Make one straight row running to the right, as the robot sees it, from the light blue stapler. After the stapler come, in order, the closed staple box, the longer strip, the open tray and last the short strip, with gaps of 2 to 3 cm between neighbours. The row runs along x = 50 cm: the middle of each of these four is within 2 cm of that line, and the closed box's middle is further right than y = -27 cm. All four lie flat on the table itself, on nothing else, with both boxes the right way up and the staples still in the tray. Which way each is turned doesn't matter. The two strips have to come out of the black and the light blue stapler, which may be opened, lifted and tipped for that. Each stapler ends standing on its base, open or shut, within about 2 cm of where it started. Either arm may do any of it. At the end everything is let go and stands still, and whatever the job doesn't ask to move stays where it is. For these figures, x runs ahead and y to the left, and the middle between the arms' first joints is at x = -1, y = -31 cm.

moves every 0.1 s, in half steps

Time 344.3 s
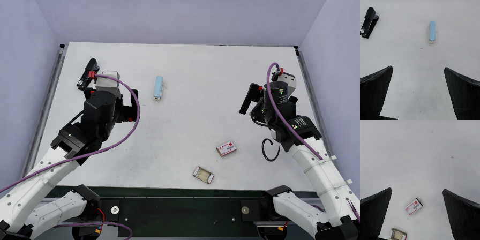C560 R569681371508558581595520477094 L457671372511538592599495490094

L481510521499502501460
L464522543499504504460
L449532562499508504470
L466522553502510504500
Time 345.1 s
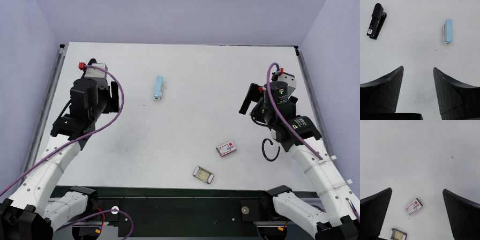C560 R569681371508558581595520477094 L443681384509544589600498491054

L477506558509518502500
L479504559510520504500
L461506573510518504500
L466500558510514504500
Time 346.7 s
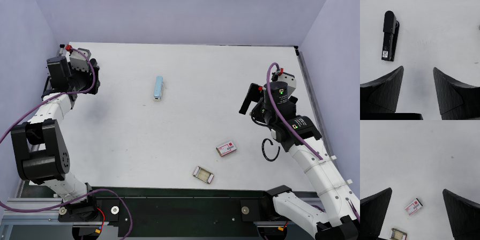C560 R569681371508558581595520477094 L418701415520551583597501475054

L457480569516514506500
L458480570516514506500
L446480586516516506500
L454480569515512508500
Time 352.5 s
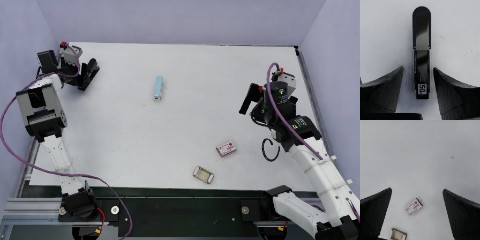C560 R569681371508558581595520477094 L399726439530558576593500463054

L506508500
L506508500
L504508498
L504508498
L504508498
L504508498
L501508499
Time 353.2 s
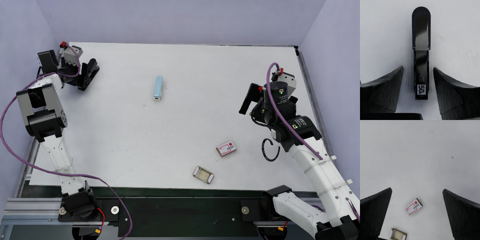C560 R569681371508558581595520477094 L399726439530558576593500463054

L501508499
L500506497
L500506497
L500506497
L500506497
L498506496
L500506497
L500506497
L500506497
L500506497
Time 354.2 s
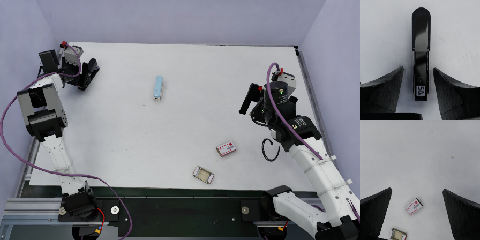C560 R569681371508558581595520477094 L399726440529558576593500464054

L501506496
L501506496
L498506496
L500506494
L501506496500498500460
L501506496500498500460
L501508496500500500460
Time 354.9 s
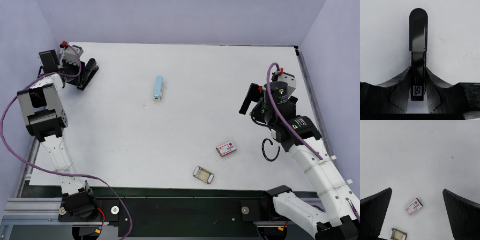C560 R569681371508558581595520477094 L399726440529558576594500465024

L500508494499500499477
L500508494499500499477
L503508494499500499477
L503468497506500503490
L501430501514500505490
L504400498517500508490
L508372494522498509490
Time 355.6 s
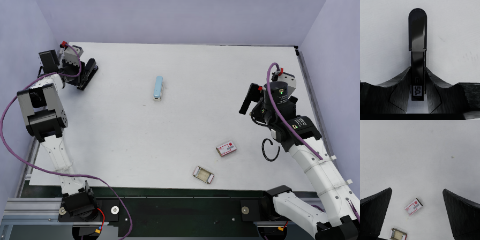C560 R569681371508558581595520477094 L399725439528558576594501465024

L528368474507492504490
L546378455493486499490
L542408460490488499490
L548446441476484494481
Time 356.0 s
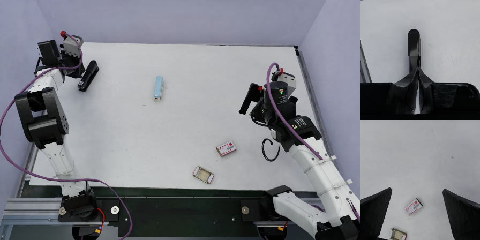C560 R569681371508558581595520477094 L406709437525557578595502468000

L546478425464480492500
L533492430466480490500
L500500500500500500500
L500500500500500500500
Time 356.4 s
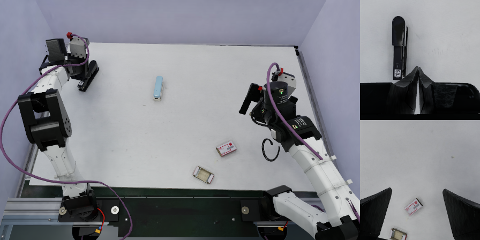C560 R569681371508558581595520477094 L411710432523566572596496473000

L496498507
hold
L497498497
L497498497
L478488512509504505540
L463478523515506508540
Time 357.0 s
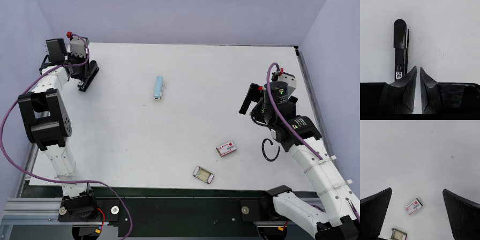C560 R569681371508558581595520477094 L410711433523565572596497472022

L452472532520506510540
L451466537522506512517
L461476535520506510513
L473488530517508508507
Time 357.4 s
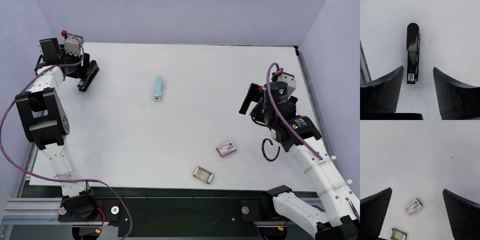C560 R569681371508558581595520477094 L404710436521562576596502472054

L482498526513508506500
L481502521510506504500
L481500518510506504500
L481494518510504504500
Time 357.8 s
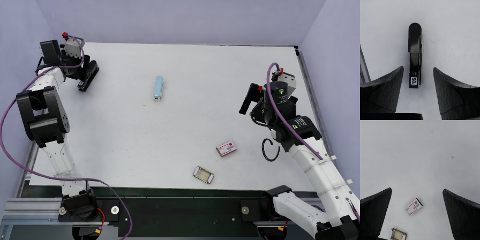C560 R569681371508558581595520477094 L403713437522562576595503470054

L481492521512504505500
L483494519512504505500
L484492518510504504500
L487488515510504504500
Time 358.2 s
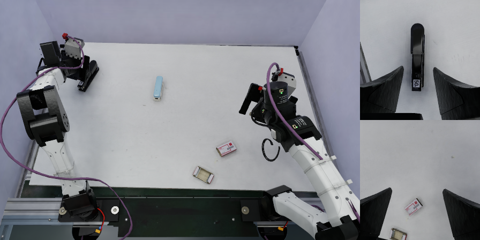C560 R569681371508558581595520477094 L402715438522561576595504470054

L486484512509504502500
L489482512509504502500
L491482510509504502500
L489482512509504502500
L489482512509502502500
L491482510507502501500
L491484510507502501500
L491484510507502501500
L489484509507502501500
L489484509507502501500
L491484510507502501500
L491484510507502501500
L491484510507502501500
L491482510507502501500
L491484510507502501500
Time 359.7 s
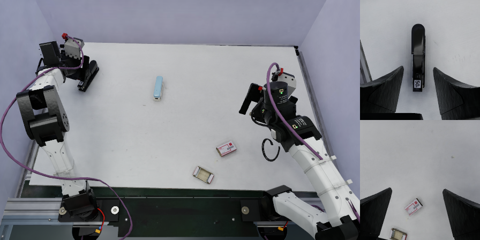C560 R569681371508558581595520477094 L402715438522560577595504469054

L491484510507502501500
L492486509507502501500
L493486507506502503500
L493488507506502503500
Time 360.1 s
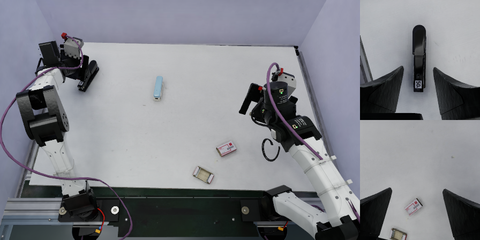C560 R569681371508558581595520477094 L401714439522560577595505469054

L493488507
L493488507
L493488507
L493488507
L493488507
L492508503508504497500
L491528498511504494500
L494534495510504492500
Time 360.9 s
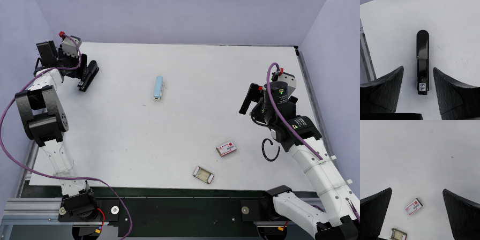C560 R569681371508558581595520477094 L400713440523555580595507468054

L501556484498502493500
L509562484491502492500
L512560484488502492500
L513550482490500493500
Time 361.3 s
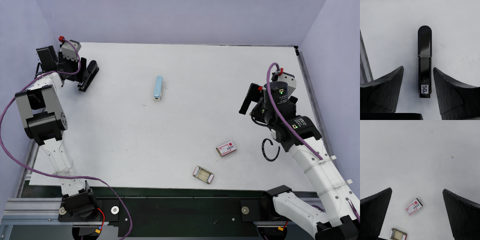C560 R569681371508558581595520477094 L399718440524555580595505468054

L512546481490500493500
L512542481490500493500
L513546479488500495500
L512552478487500494500
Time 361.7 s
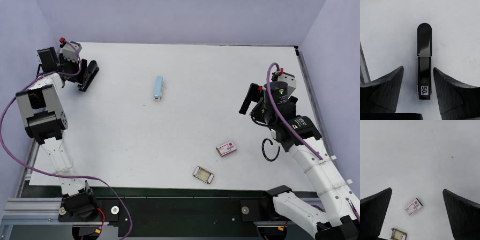C560 R569681371508558581595520477094 L399720440525555580594504468054

L512552478487500494500
L512550478487500494500
L512542478488500495500
L512534478490500493500
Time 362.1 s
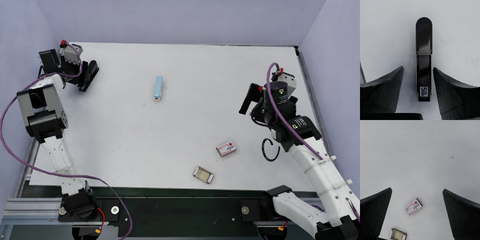C560 R569681371508558581595520477094 L399724440525557578595503467054

L512528481491500495500
L512526481491500495500
L510526480491500495500
L510526480491500495500
L512526481491500495500
L510526480491500495500
L510528480491500495500
L510528480491500495500
L510526480491500495500
L510526480491498495500
L510528480491498495500
L510528480491498495500
L510528480491500495500
L510528480490500496500
L510528480490500496500
L510528480491498495500
L510528480491498495500
L510528480491498495500
L510528480490500496500
L510528480490500496500
L510526480490500496500
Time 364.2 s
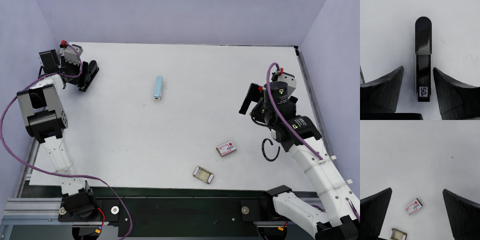C560 R569681371508558581595520477094 L399724440526557578594503467054

L509524481491498495500
L509524481491498495500
L510524480491498495500
L512522481493498496500
L510522482493498496500
L509518484493498496500
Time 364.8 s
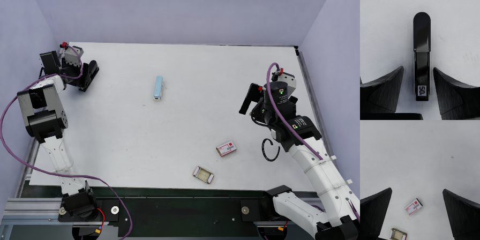C560 R569681371508558581595520477094 L399725439526558578594502467054

L508512488494498497500
L508512488494498497500
L508512488494498497500
L508512488494498497500
L508512488494498497500
L508512488494498497500
L507510490
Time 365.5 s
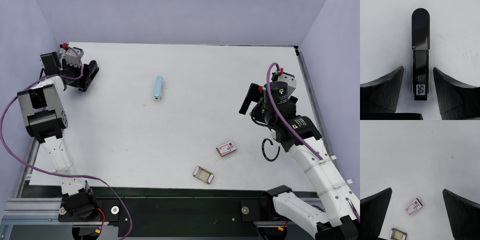C560 R569681371508558581595520477094 L400727438526559577595500468054

L505504494
L503498497
L501496499
L500494500
L501496501
L503496500
L500496500
L500494500
L500494500
L500494500
L500496500
L501494501
L503496500
L503496500
L500494500
L500494500
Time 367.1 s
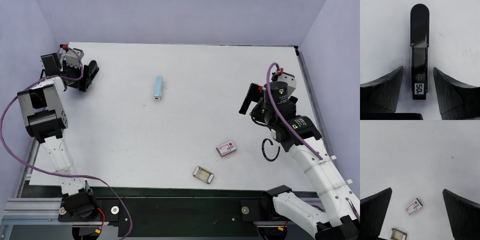C560 R569681371508558581595520477094 L400728437526559576595499468054

L500494500501500501460
L501494501501500501460
L501494501501500501460
L501494501501500501477
